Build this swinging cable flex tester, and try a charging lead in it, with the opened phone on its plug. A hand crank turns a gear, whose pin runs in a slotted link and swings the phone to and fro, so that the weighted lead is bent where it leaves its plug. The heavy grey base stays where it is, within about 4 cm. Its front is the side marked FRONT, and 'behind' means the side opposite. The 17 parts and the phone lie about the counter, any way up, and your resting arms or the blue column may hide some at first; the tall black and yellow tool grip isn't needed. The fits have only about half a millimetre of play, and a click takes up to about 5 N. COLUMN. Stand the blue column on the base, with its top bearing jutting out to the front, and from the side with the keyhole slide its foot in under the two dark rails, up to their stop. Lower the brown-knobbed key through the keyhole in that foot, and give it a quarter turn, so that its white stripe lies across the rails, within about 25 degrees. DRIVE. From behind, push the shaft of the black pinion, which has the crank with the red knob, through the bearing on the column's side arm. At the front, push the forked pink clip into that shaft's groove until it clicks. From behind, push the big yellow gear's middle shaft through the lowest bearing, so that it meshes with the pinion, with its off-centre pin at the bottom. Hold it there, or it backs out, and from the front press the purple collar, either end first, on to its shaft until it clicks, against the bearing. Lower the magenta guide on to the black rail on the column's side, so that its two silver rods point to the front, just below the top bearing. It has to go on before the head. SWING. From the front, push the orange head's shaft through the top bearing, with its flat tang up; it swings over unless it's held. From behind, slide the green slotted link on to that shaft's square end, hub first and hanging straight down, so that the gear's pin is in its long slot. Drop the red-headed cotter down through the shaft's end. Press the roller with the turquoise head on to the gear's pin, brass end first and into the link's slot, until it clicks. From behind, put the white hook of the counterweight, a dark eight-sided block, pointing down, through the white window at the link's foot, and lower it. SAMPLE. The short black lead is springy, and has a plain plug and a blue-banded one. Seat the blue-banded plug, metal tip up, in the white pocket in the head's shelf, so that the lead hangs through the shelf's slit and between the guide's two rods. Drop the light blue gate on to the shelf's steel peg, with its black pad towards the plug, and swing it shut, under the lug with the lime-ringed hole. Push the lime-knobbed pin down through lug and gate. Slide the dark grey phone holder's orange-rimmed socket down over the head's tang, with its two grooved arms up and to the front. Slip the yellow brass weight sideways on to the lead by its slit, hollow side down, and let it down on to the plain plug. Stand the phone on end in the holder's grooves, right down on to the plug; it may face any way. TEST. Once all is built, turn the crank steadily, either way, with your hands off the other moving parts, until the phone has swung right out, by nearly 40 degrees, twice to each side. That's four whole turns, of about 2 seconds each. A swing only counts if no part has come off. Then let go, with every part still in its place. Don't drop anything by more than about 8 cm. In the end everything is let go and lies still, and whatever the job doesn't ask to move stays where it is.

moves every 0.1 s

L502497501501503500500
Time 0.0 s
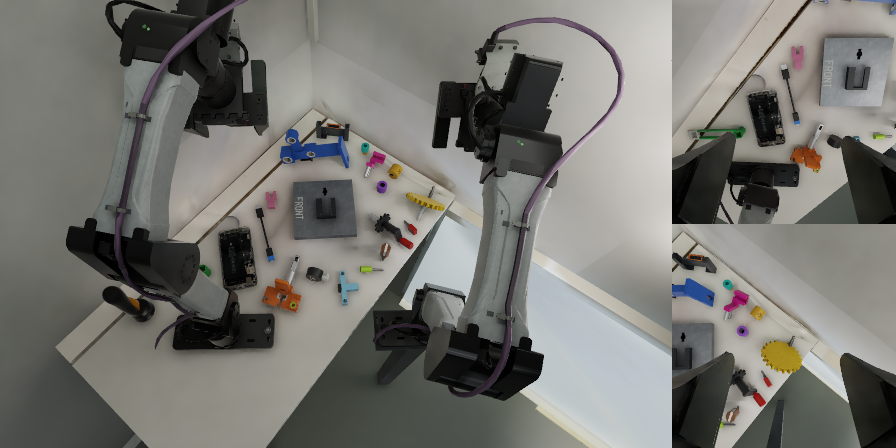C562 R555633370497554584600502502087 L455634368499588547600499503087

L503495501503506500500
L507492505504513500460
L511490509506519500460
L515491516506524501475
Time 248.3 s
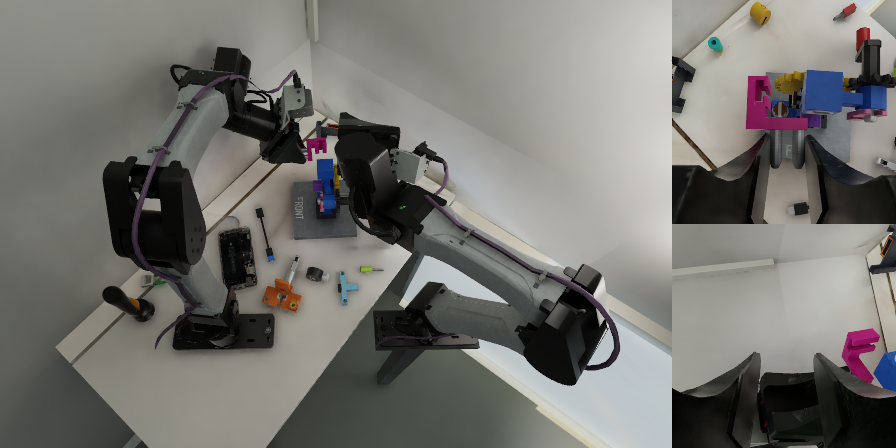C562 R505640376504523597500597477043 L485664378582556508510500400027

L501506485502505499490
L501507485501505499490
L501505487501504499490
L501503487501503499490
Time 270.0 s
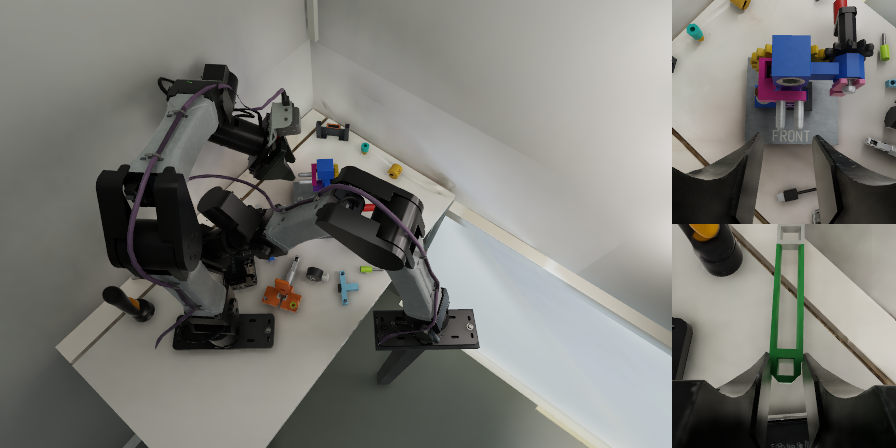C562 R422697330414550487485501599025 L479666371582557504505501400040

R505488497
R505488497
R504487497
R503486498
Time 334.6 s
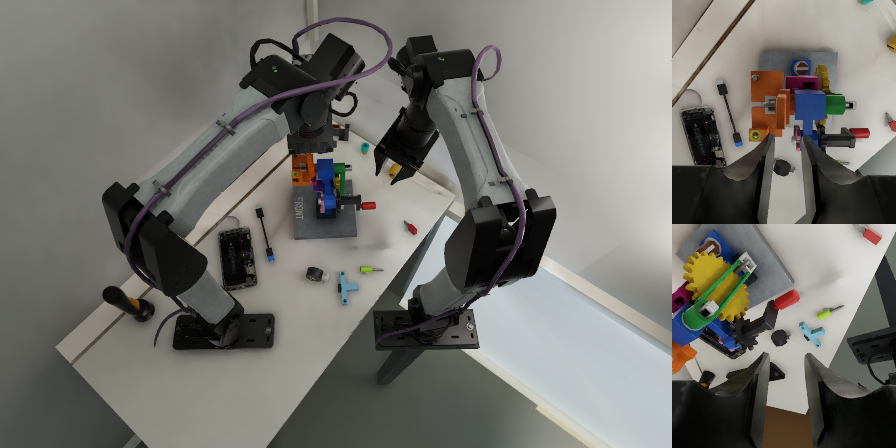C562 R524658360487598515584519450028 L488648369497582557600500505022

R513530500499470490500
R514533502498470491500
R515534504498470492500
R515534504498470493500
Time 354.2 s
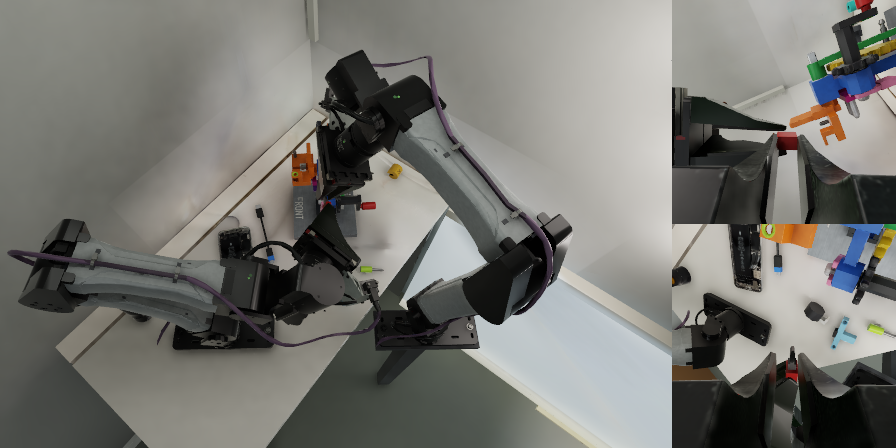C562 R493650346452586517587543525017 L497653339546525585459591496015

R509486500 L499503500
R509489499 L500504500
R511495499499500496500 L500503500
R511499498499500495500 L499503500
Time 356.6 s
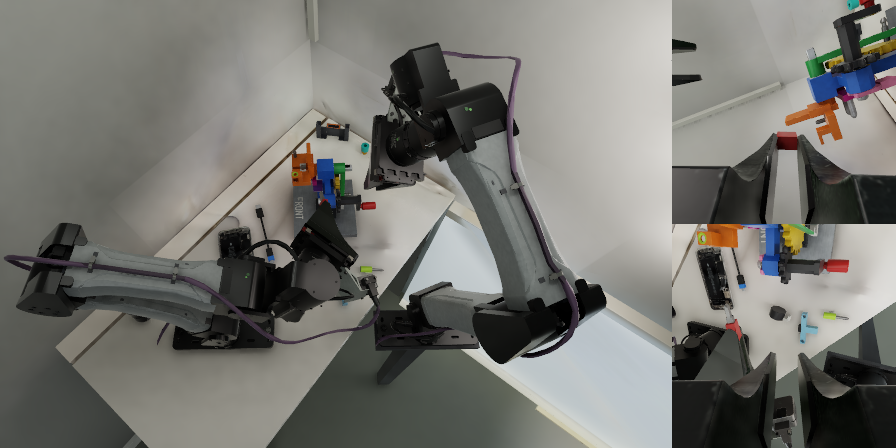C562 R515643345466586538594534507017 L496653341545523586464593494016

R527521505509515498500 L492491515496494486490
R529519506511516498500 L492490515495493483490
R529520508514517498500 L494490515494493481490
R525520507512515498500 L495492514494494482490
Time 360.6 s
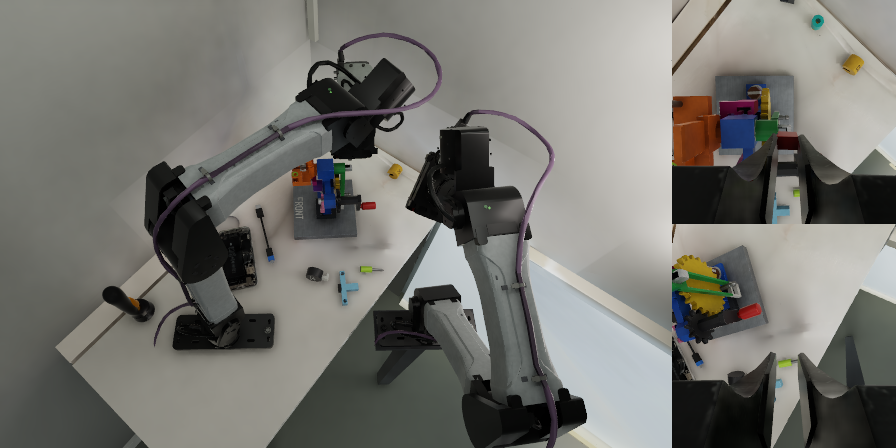C562 R536657347492573567592531478017 L506654375500574567600497503016

L496508499496496501490
L496508499496497502490
L496508499497497502490
L496507499497498502490
L495508499497498502490
L495507499497498503490
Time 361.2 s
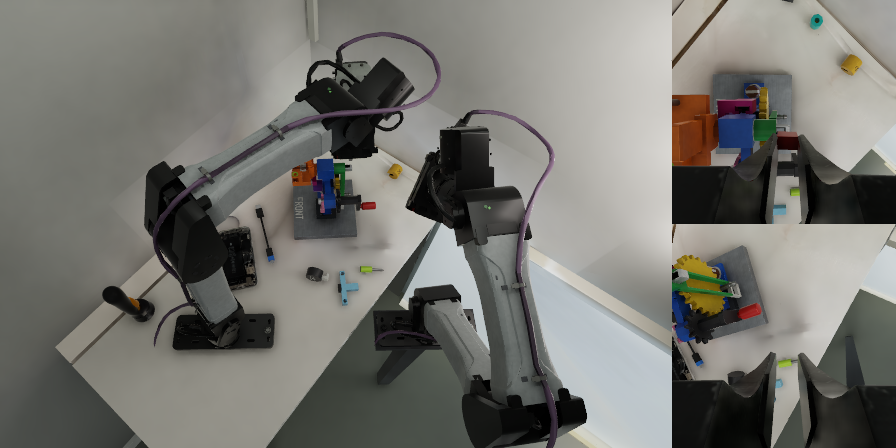C562 R536657347492574567592531478017 L506654375500575567600496504016

L496507499497498503490
L496506499497498503490
L497503499
L498498500
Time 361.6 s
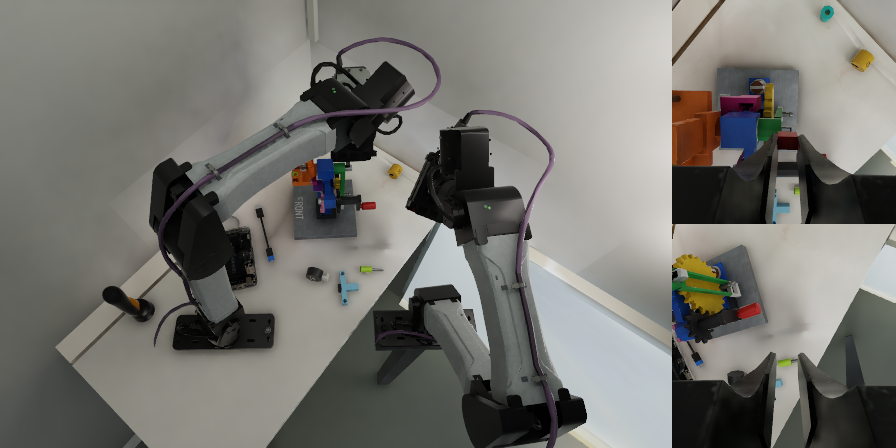C562 R536657347492574567592531477017 L505657374497577564600499506016

L500495500
L501495501
L501496501
L501498501
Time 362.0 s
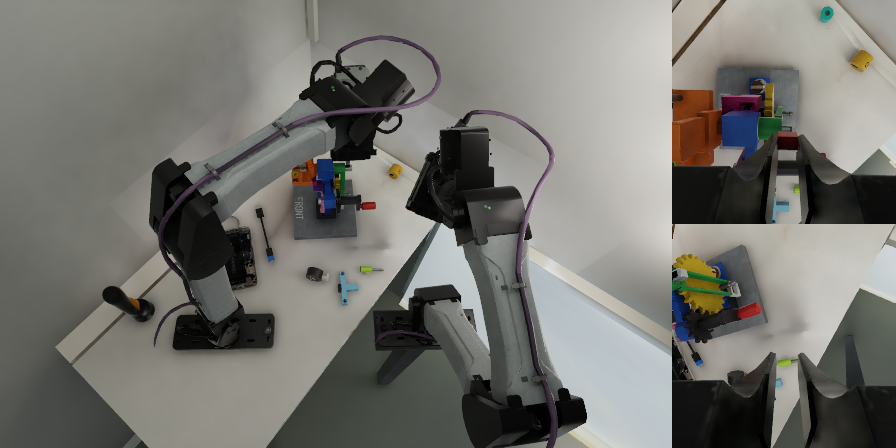C562 R536657347492574567592531477017 L505656374497577564600499506016

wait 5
L501502500
L501505499
L501506499
L501506499
L501506499
L501507499
L501506500
L501505500
L501501501
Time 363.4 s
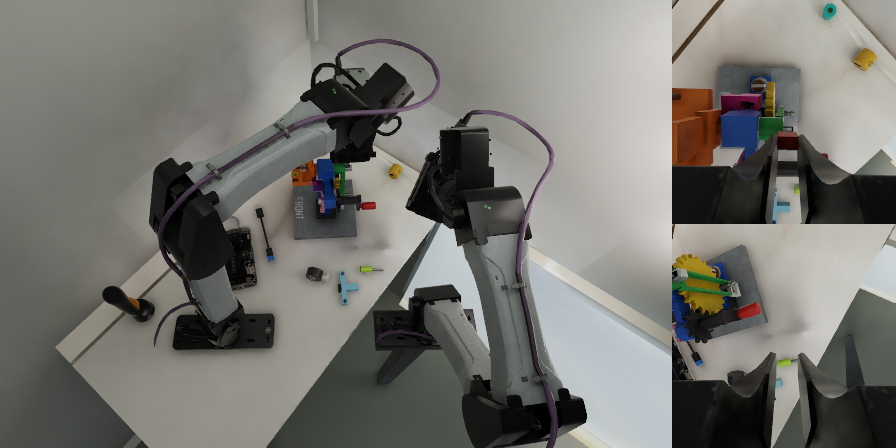C562 R536657347492574567592531477017 L505658374496577563600499507016

hold
L501498501
L500498501
hold
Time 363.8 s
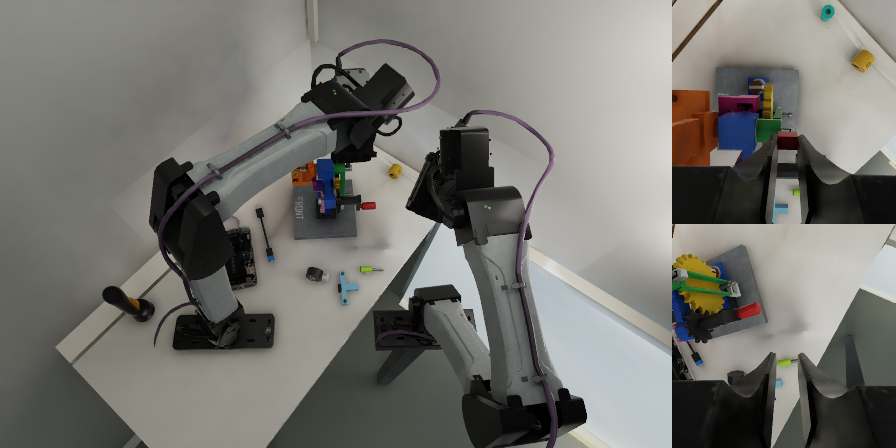C562 R536657347492574567592531477017 L505658374497577564600498507016

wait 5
L500500499
L500502499
L500503499
L500504499
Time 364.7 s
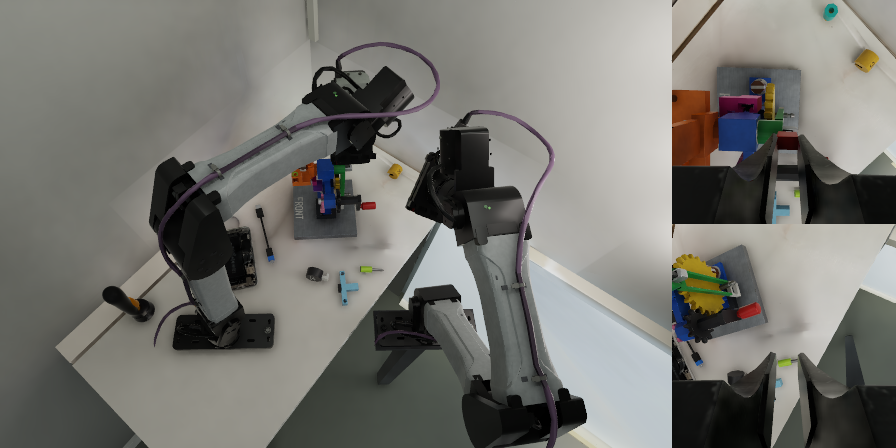C562 R536657347492574567592531477017 L505660374496577564600500507016

L501503499
L501502498
L501499498
L501497498
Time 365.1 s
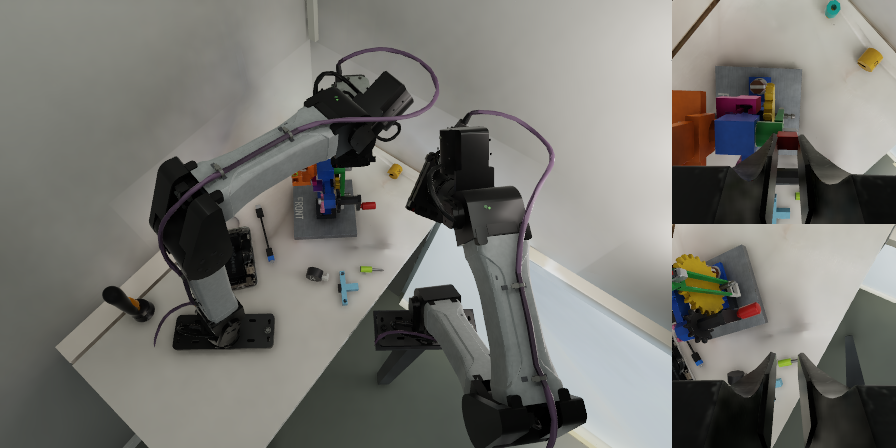C562 R536657347492574567592531477017 L505662374495577563600500507016

L501495498
L500495498
L501495498
L501497499
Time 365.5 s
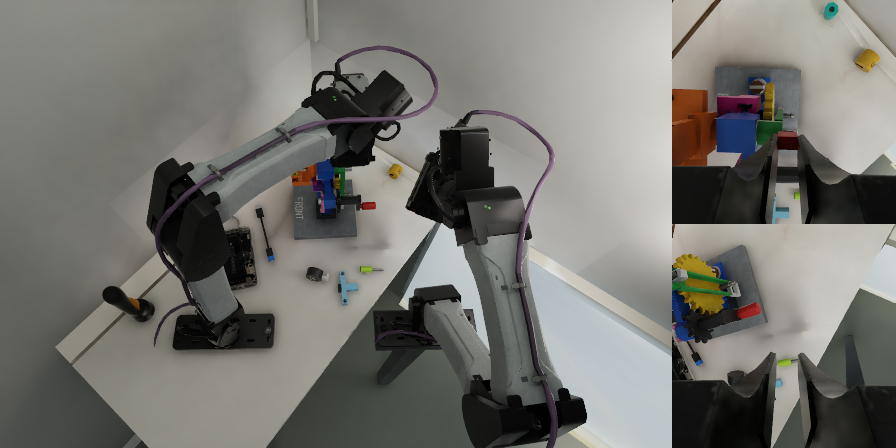C562 R536657347492574567592531477017 L505661374496577564600499507016

hold
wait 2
L501502499
L501504499
L501507499
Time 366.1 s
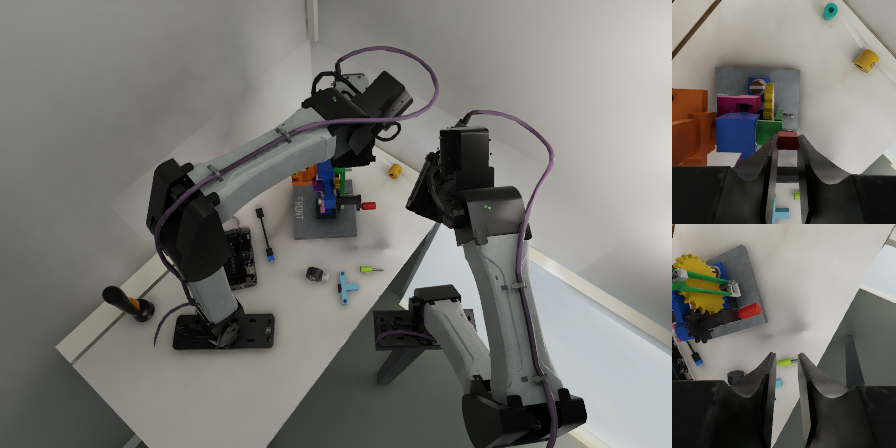C562 R536657347492574567592531477017 L505661374496576565600499507016

L501509499
L501506499
L500503499
L500503499
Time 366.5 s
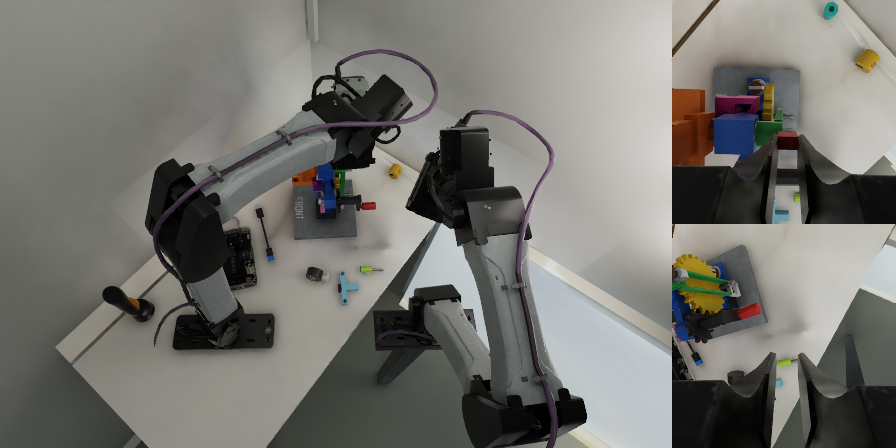C562 R536657347492574567592531477017 L505662374496576565600499507016

L500503499
L500503499
L500503499
L500503499
L500503499
L500503499
L500503499
L500503499
L500503499
L500503499
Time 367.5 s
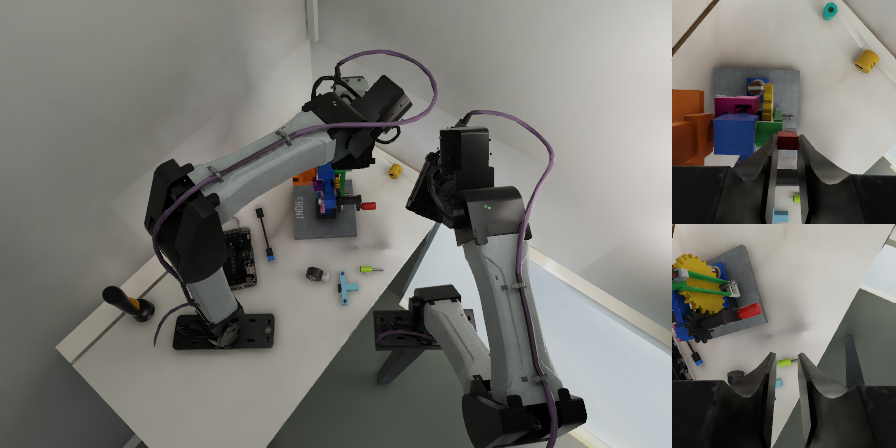C562 R536657347492574567592531477017 L505662374497576565600498507016

L500500500499500500514
L501498500500500500514
L501498500500500500512
L501498500
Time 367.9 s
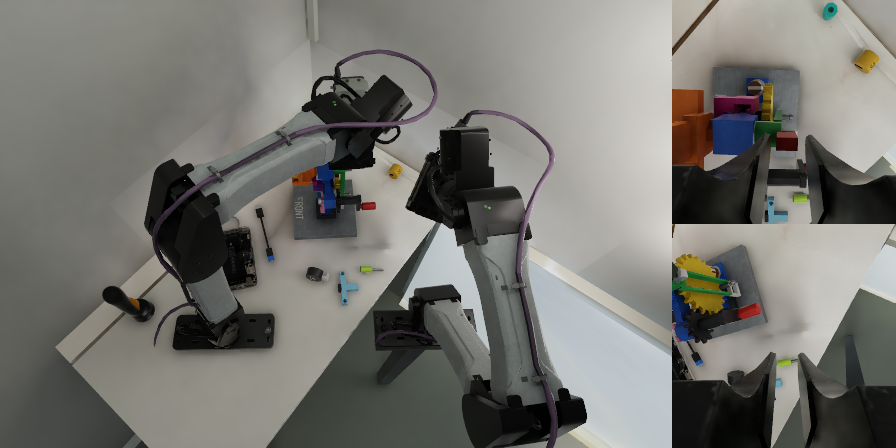C562 R536657347492574567592531477017 L505662374497576565600498507028

L501498500
L501498500
L501498500
L500498500
L500498501
L500498501
L500498501
L500498501
L501498501
hold
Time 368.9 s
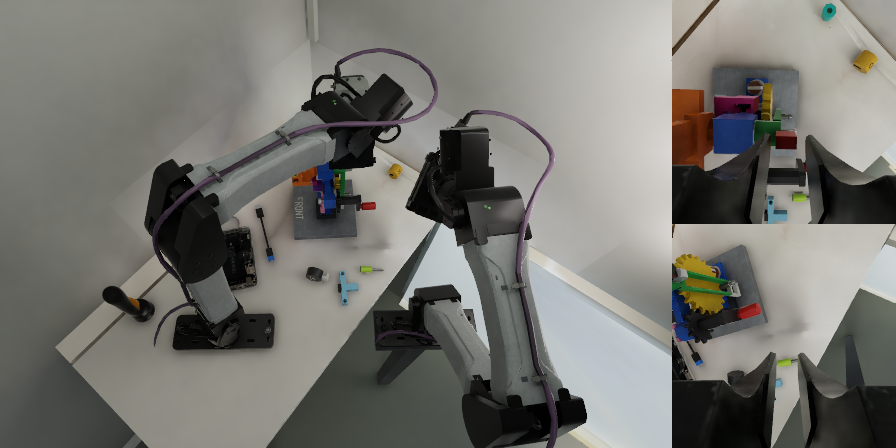C562 R536657347492574567592531477017 L505661374497576565600498507029

hold
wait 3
L500499499
L499497497
L499490493
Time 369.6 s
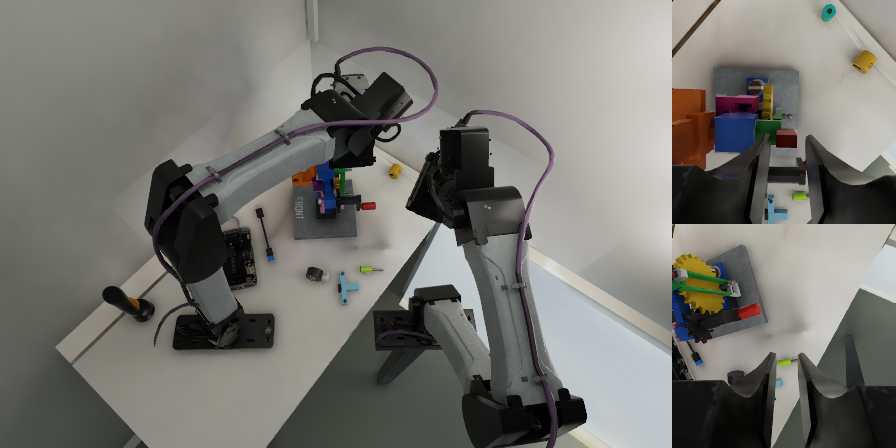C562 R536657347492574567592531477017 L505661374497576565600498507029

L499483489
R498499506502498499500 L492473484499500498500
R496499512504496497500 L484468481498500497500
R497499512504496497500 L482475484498499497500
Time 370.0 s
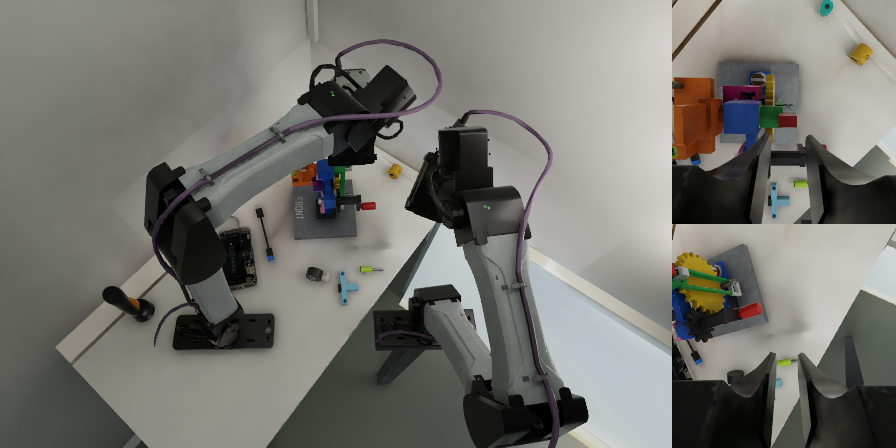C562 R535657347491573567593530480017 L505655371497577564600498506029

R496500523508495495524 L473475482497499494500
R496501533510494494524 L465477482496499492500
R495502538512493493515 L461480482495500492500
R495503543513494493500 L454489483494498493500
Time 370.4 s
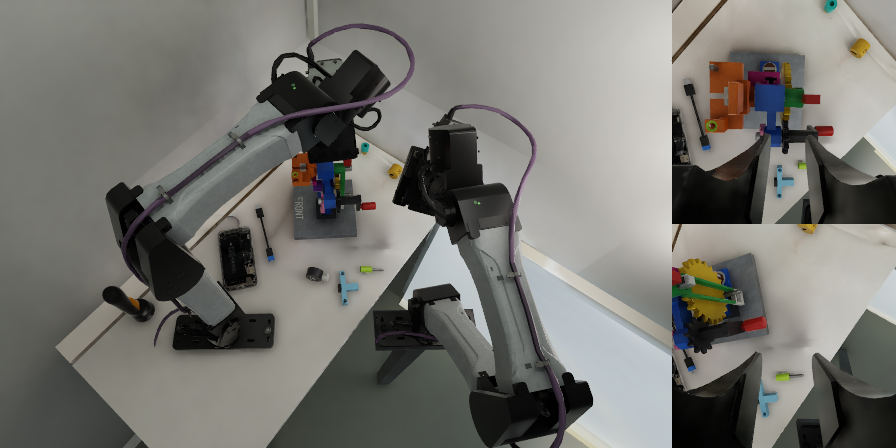C562 R533660353489570570596527488041 L496646366503577563599490508029

R494504546514494493500 L454498482493499495500
R494503546514494494500 L456504482492499496500
R493504547514494494500 L456506482492498495500
R493504547515495494500 L456507482493497494500
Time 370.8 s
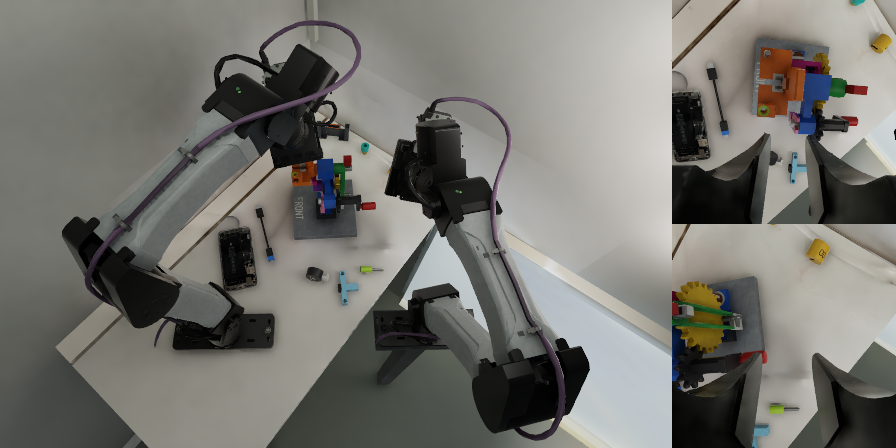C562 R531665363488566575597522496041 L482646362504581559598485515029

R492504545515495495500 L458508482493496495500
R493504545515495495500 L459509483494495494500
R493504546515495495500 L460510484494494494500
R493502544515495496500 L462512484494494494500
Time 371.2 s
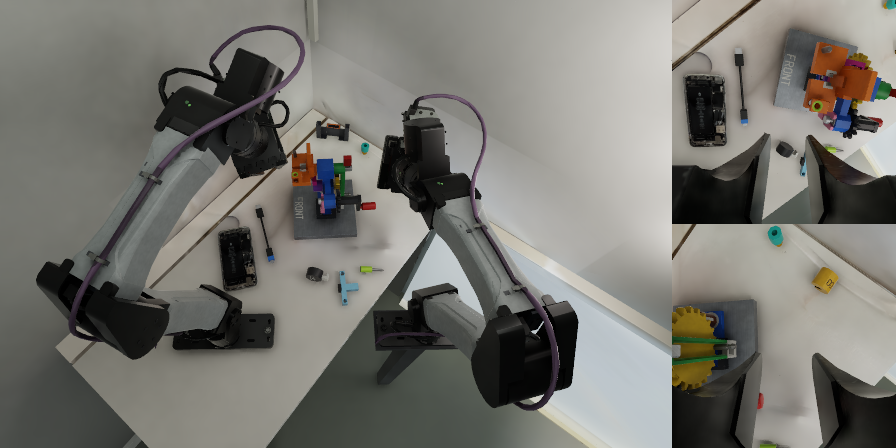C562 R528672374487562578598518503041 L467647358502583555594481526029

R492504546515495496500 L462510484494492492500
R491506547516494496500 L462510483494491491500
R492503540514495497500 L472509485496494492500
R490504540514495497500 L484507486497497493500
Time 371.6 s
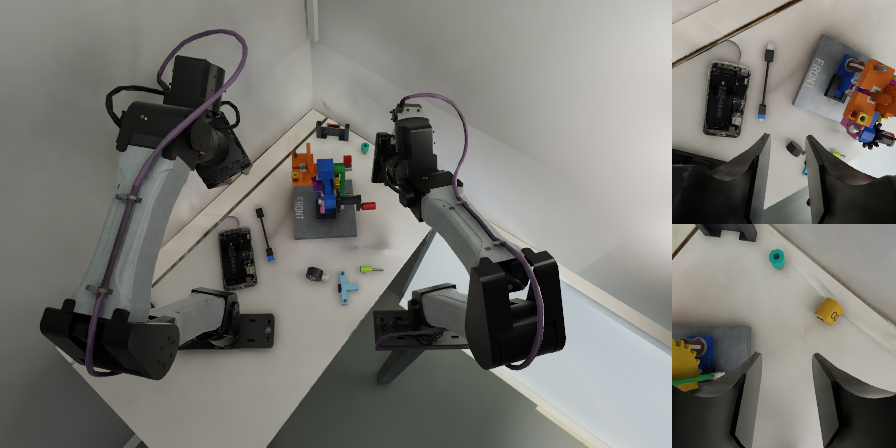C562 R526678383486557581599513508041 L454649355499585552588476541029

R489503544516494497500 L491506488498500494500
R490502538514495497500 L494506491498500495500
R490506537513494497500 L496505492498501496500
R489504539515494497500 L501504493499502497500
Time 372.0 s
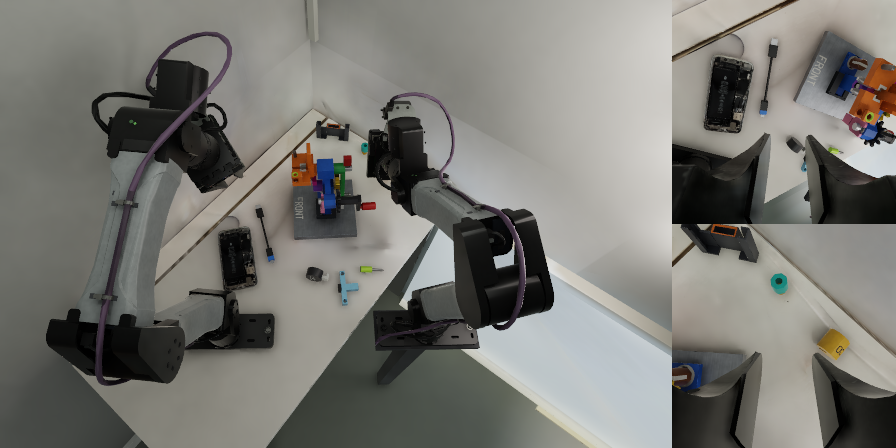C562 R524684393485552584599509513041 L452649354501586551586473543029

R490503536514494498500 L502504494500503498500
R490505532513494498500 L502504495
R491500529513494498500 L501504495
R492500528512495499500 L501502497
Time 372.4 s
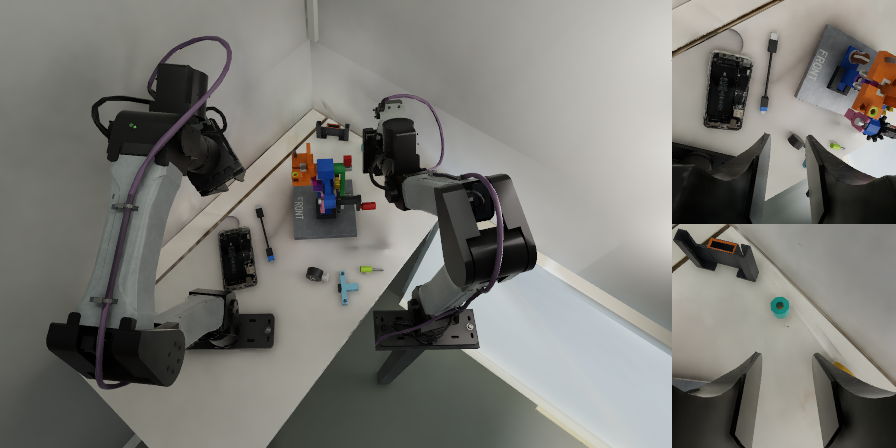C562 R523689400483547587598504517041 L453650352503587550587473542029

R493500524510495499500
R493497522510495499500
R493493518509496500500
R493492517508496500500
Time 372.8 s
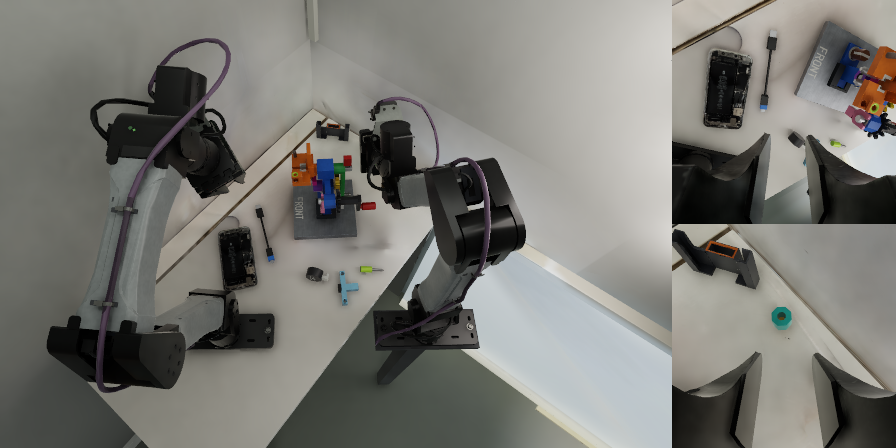C562 R522692403481544588598502520041 L453651352504587550587472541029

R493493517508496500500 L500499502
R493495517507496500500 L500499502
R493496518507496500500 L500499502
R493494518508497500500 L500499502
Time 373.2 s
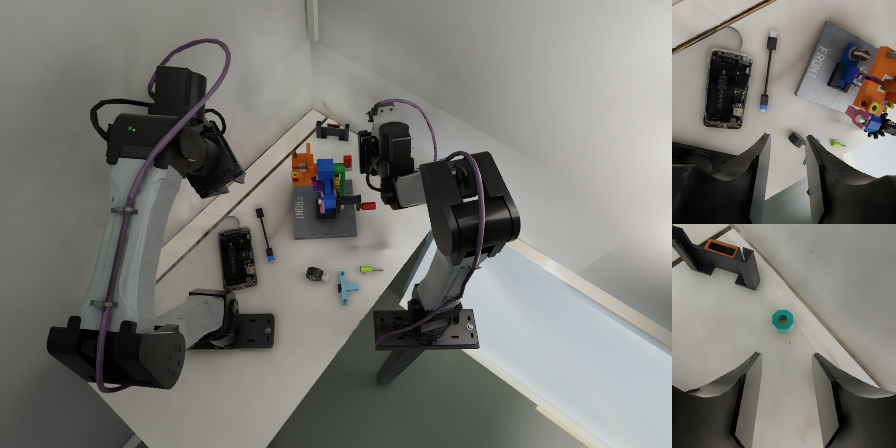C562 R521694405480543588598500521041 L453651352504587550587472541029

R493491518508497501500 L500499502
R494488516507497501500
R495486515507498502500
R494486514507498502500
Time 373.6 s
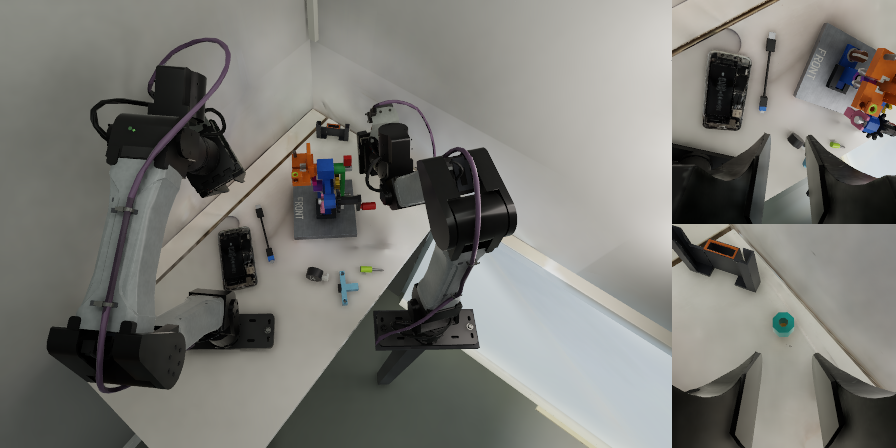C562 R521695406480542588598500522041 L453650352504586551587472541029

R494487513506498502500
R495488513506498502500
R495490511505498501500
R497494507503499501500
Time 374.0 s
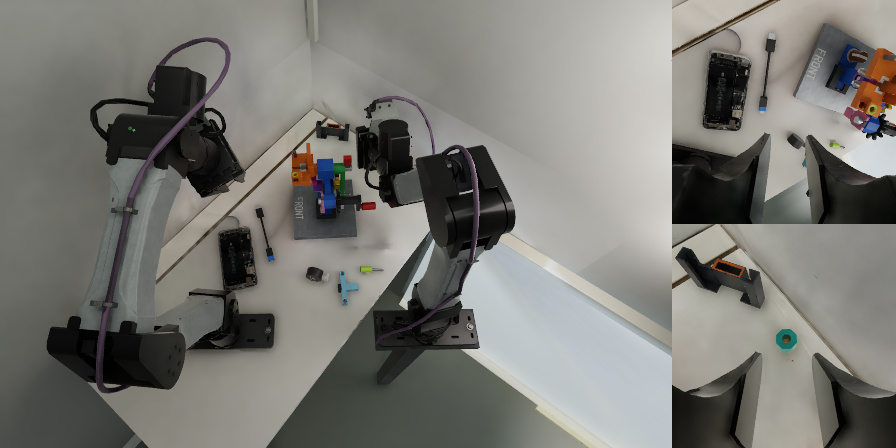C562 R519692409478538590597500524041 L453650352504586551587472541029

R499497503
hold
hold
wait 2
R500504502
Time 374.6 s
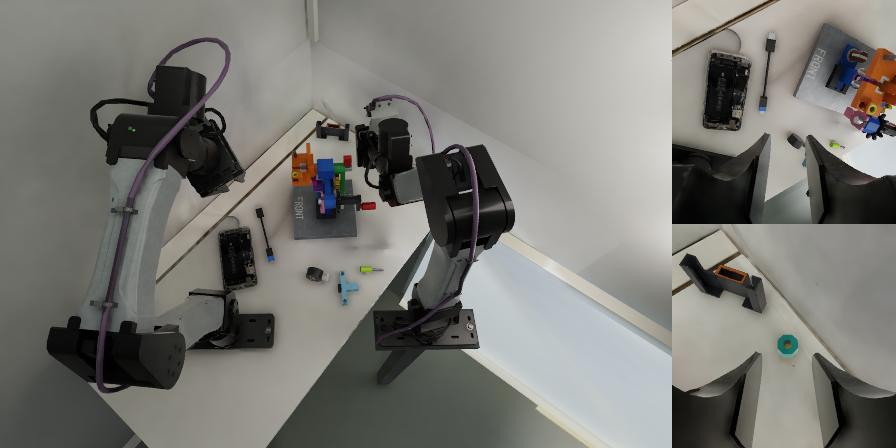C562 R519692409478537590597501524041 L453650352504586551587472541029

R500507504
R499512507499499499500
R499513509
R499510509499499499500
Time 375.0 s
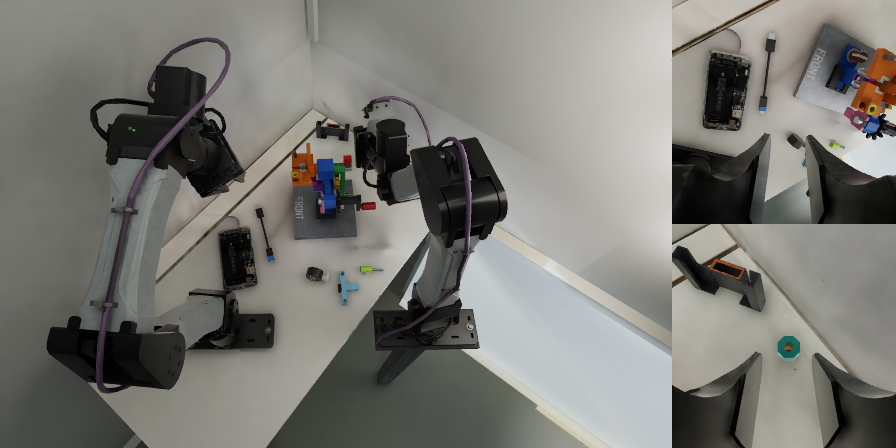C562 R518696411477539589597500525041 L453650352504586551587472541029

R500507508
R501506507
R501507506
R501507504
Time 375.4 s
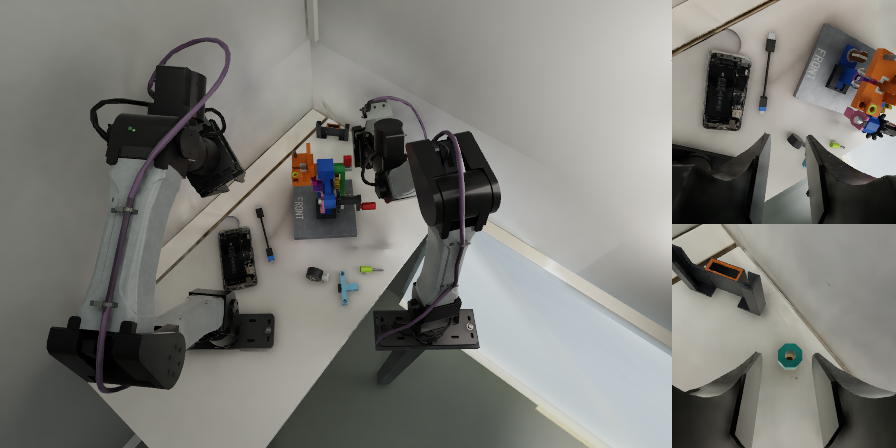C562 R517698413477539589597500525041 L453650352504586551587472541029

R502506505
R501505506
R501504505
R502504503
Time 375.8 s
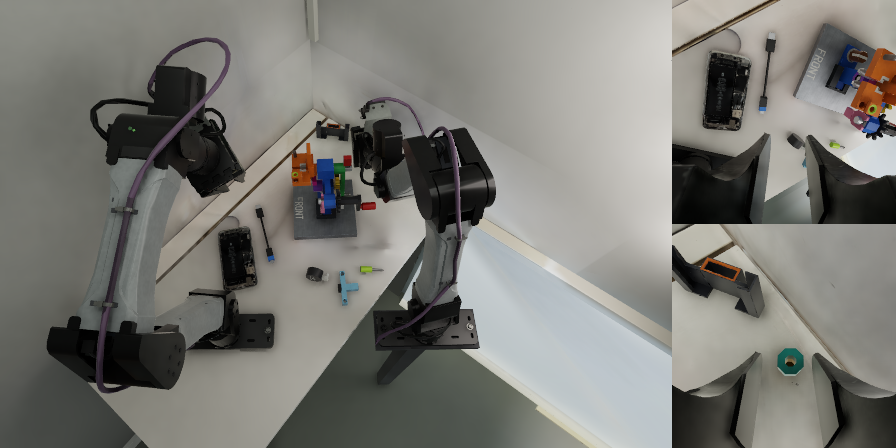C562 R517700415477539589597500525041 L453650352504586551587472541029

R502503502
R502502502
R502501501
R503501500
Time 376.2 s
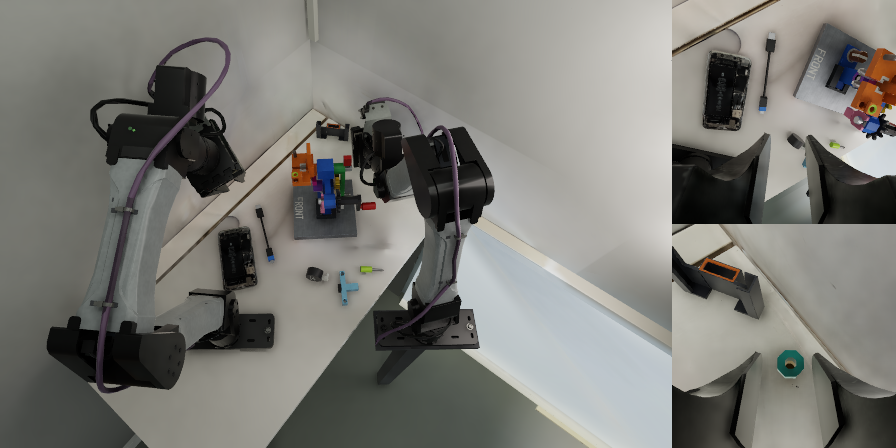C562 R517700415477539589597500525041 L453650352504586551587472541029

R503501500
R502501500
R502501500
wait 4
R500501499500500500467
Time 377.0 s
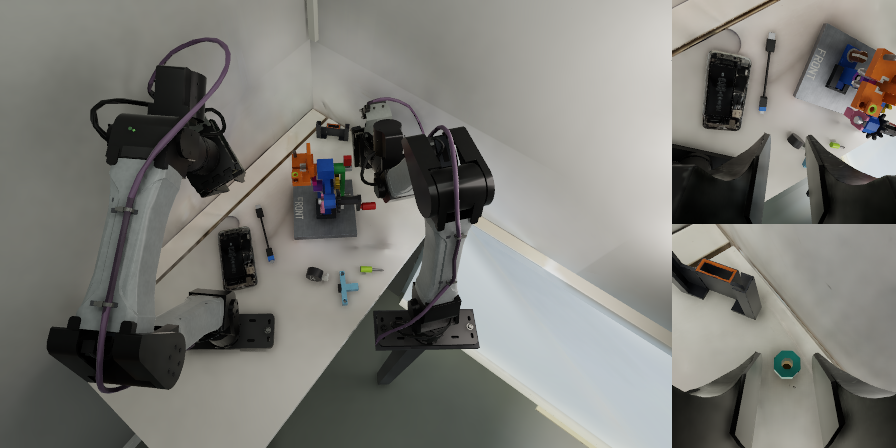C562 R518700415477539589597500525034 L453650352504586551587472541029

R500501499500500500467
R500501499500500500480
R500501499500500500489
R500501499500500500489
R500501499500500500489
R500494497
R501487494
R501477491
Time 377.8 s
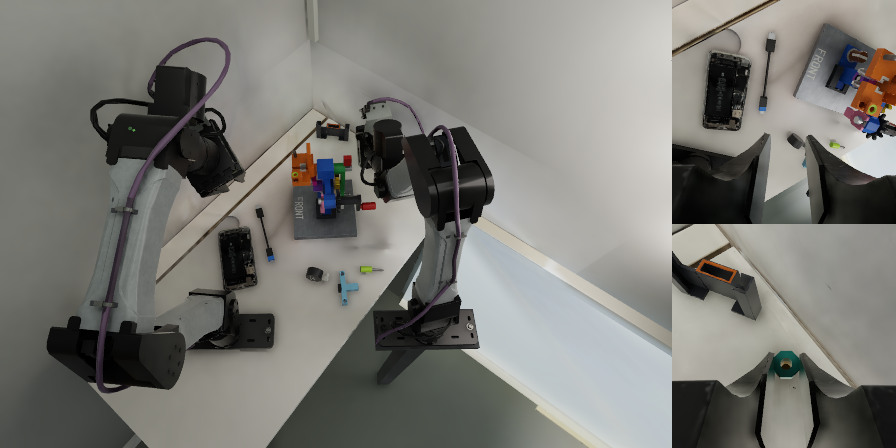C562 R518700415477539589597500525020 L453650352504586551587472541029

R502466487
R502469488
R502482490
R502499490496500500490
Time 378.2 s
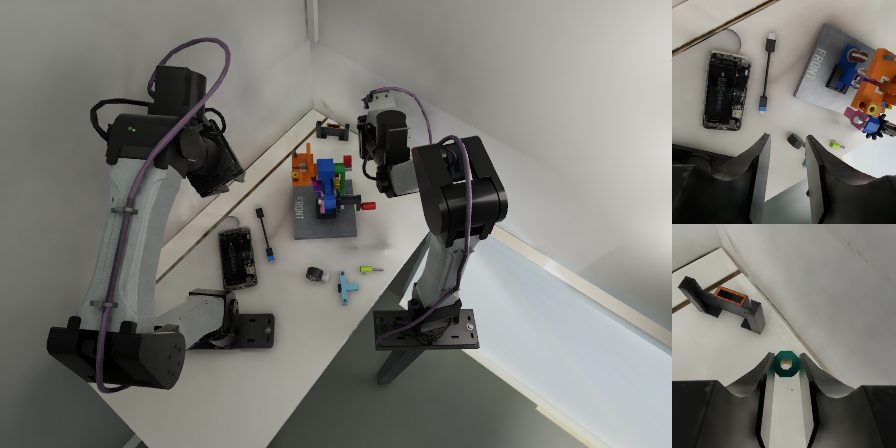C562 R518691415477535591597500525020 L453650352504586551587472541029

R502506490494500499490
R501503491496500500490
R501501492497500500490
R501498494
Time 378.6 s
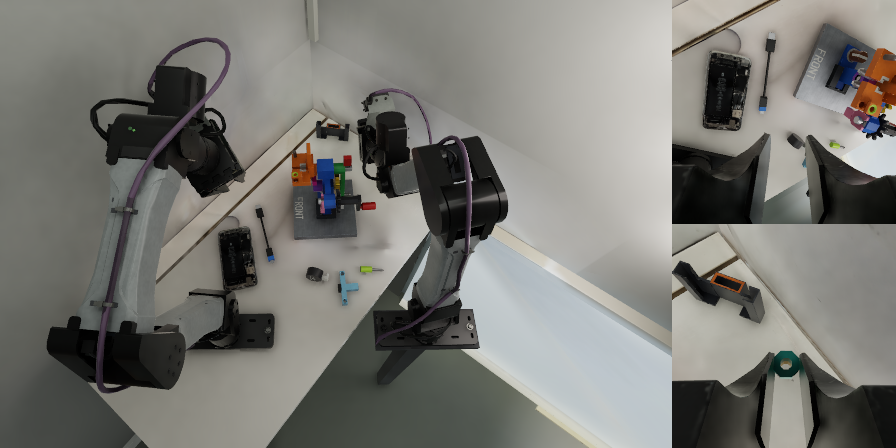C562 R518693413477539589597500525020 L453650352504586551587472541029

R501496496
R500496498
hold
hold
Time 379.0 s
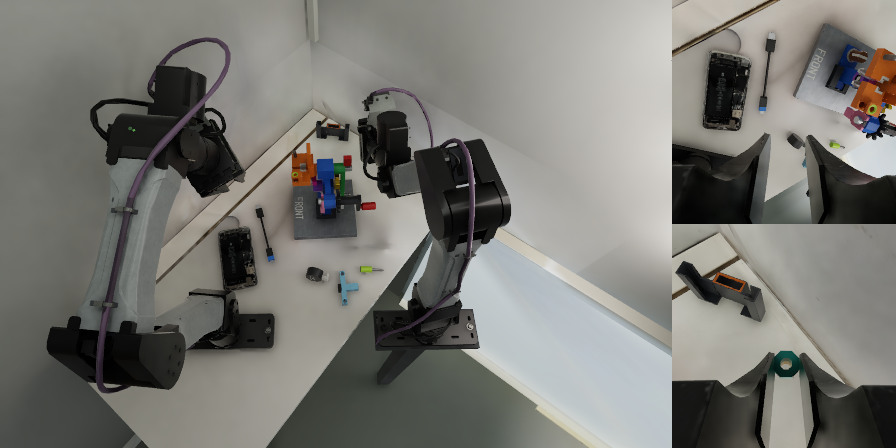C562 R518692412477539589597500525020 L453650352504586551587472541029

hold
hold
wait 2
R504498493500503503490
R509497485499505505490
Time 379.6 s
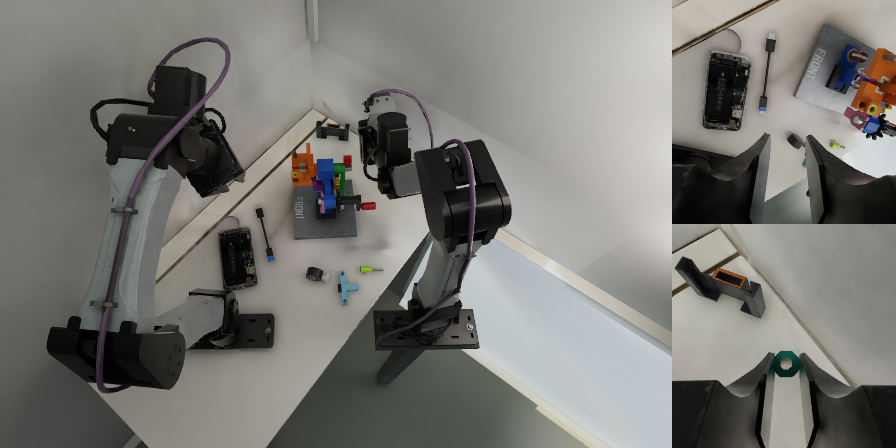C562 R519692411477540589597501525020 L453650352504586551587472541029

R515495474498511509490
R519492468498515512490
R516494476498514510490
R515496477496516511490
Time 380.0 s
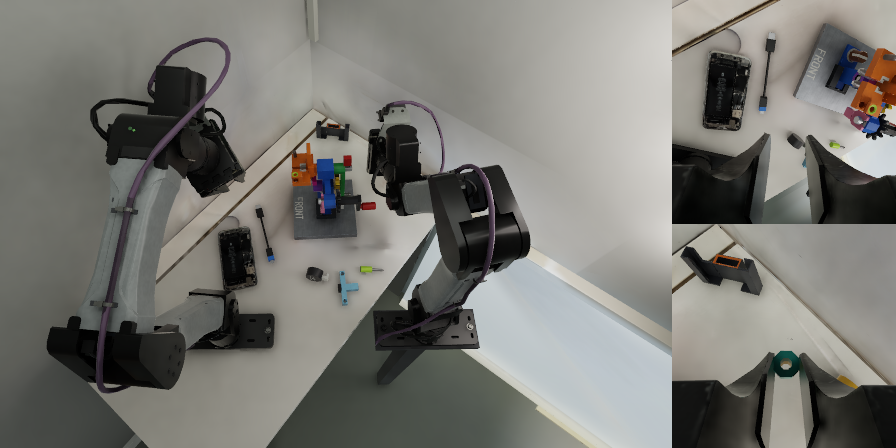C562 R523689402481539590598511516020 L453650352504586551587472541029

R515498476494519513490
R516499470491522515490
R515498470491523516490
R514499472490523517490
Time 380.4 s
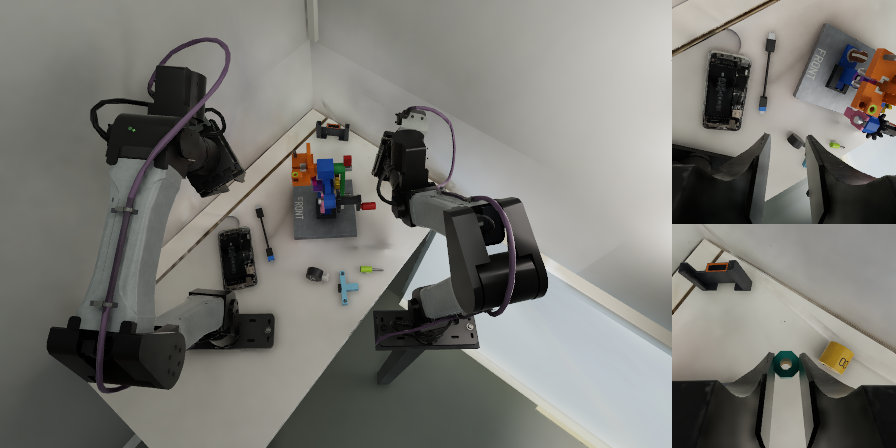C562 R527685394491541591597526498020 L453650352504586551587472541029

R513505472488523517490
R510508472486522517490
R508509472485522517490
R507507474485522518490
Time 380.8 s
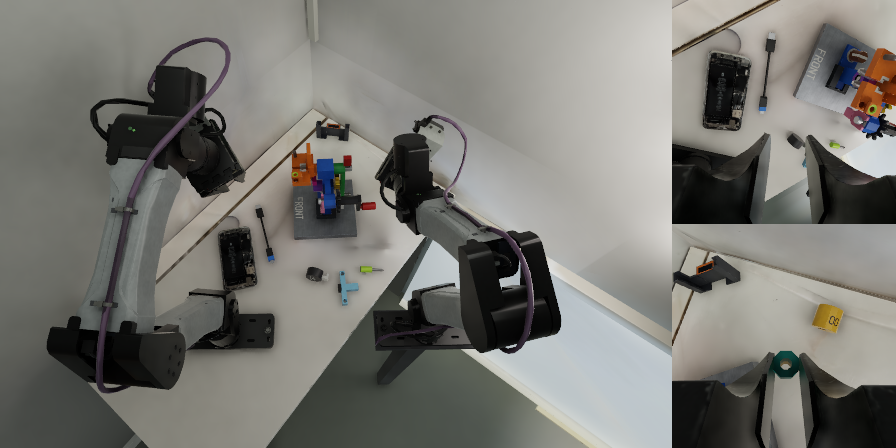C562 R530685386500550586588540476020 L453650352504586551587472541029

R506502478486522518490
R506497482487522518490
R505494485488521518490
R503495485488520518490
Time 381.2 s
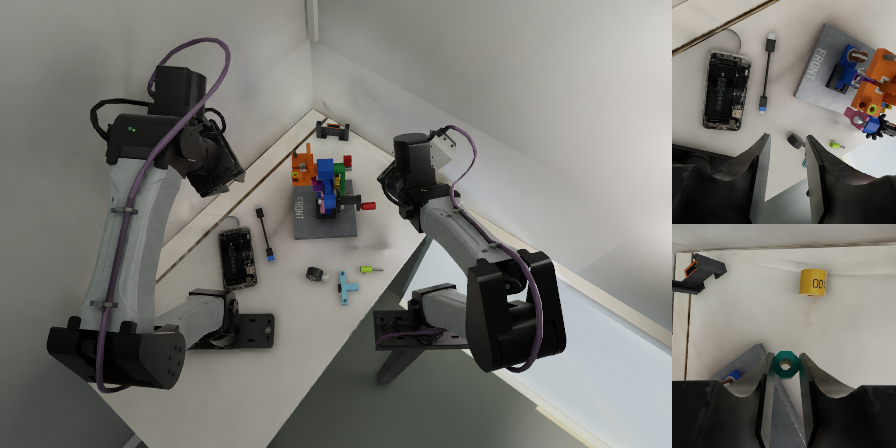C562 R531685380505562578574551456020 L453650352504586551587472541029

R502497485487520518490
R500498486486519519490
R500498487486518519490
R498499487485517520490
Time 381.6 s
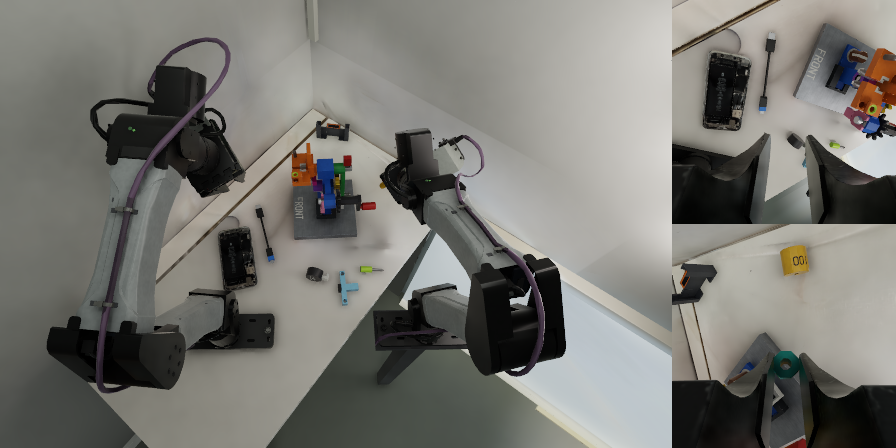C562 R531684376506572569555556438020 L453650352504586551587472541029

R496501488484516520490
R493503489483514521490
R492506490482513520490
R491508490480512520490
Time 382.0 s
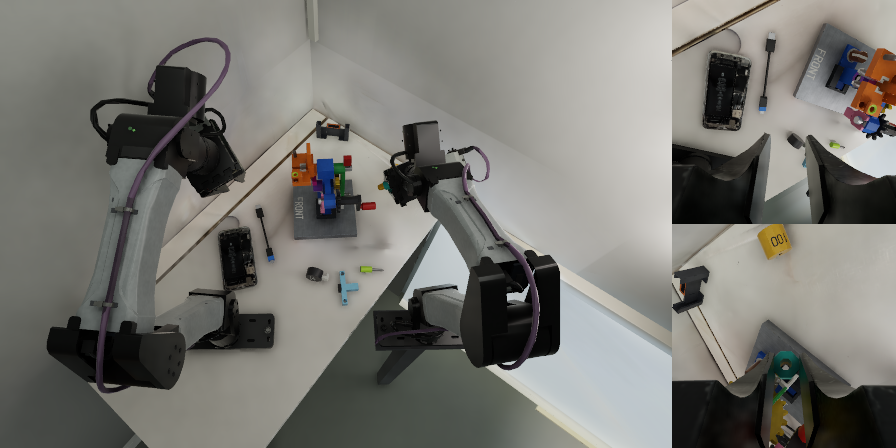C562 R530684373500581558535555424020 L453650352504586551587472541029

R489508491479511520490
R488509492479510520490
R487510493478509520490
R487511493477508520490
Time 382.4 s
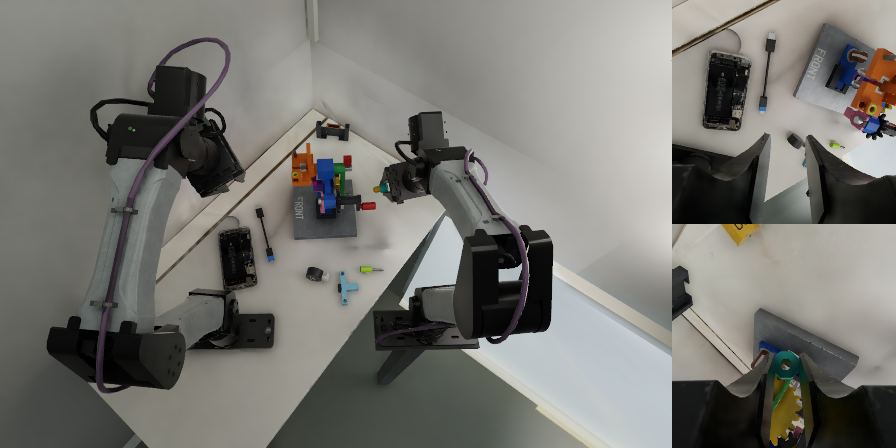C562 R528686372489590543518544412020 L453650352504586551587472541029

R486511495476507520490
R485512495476506519490
R484513495476505518490
R484513495476504517490
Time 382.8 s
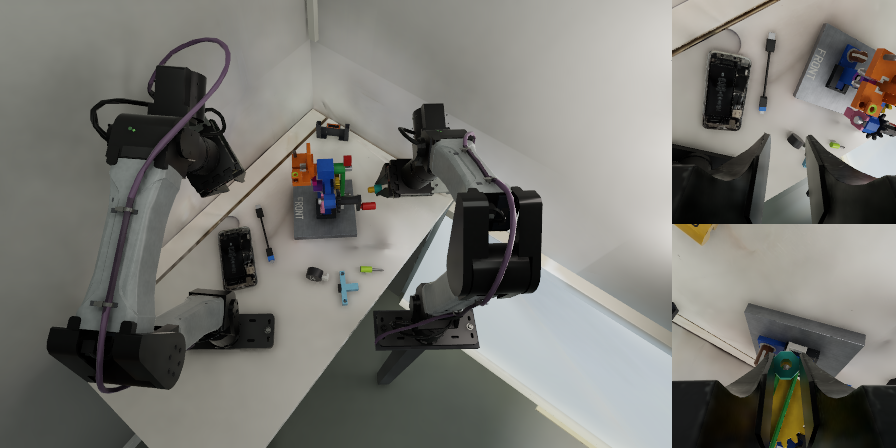C562 R524690373477594526507528404020 L453650352504586551587472541029

R485513496476503516490
R487511495478501513490
R489510494481500510490
R489508492484499508490
